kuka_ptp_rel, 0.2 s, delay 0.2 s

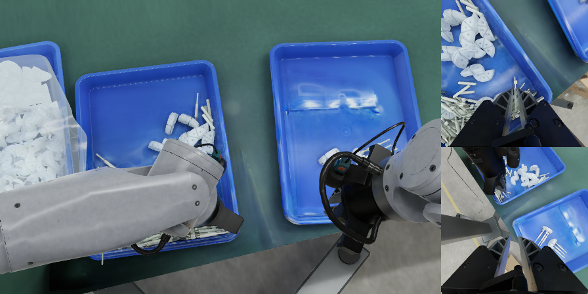R joints -13 -18 -20 -125 58 46 8, 293 -147 147, 14 31 -94, 91 -42 0, 13. L joints 41 -58 2 -97 -111 41 56, 321 33 24, 14 -9 -99, -52 -86 1, 7. Camera 105 15 887, 36 -2 -93, -5 -100 0

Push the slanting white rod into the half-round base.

R: GRIP(12.3)
L: PTP_REL {A1 -0.07, A2 0.08, A3 -0.06, A4 -0.04, A5 -0.14, A6 0.04, A7 0.00}
L: GRIP(7.0)
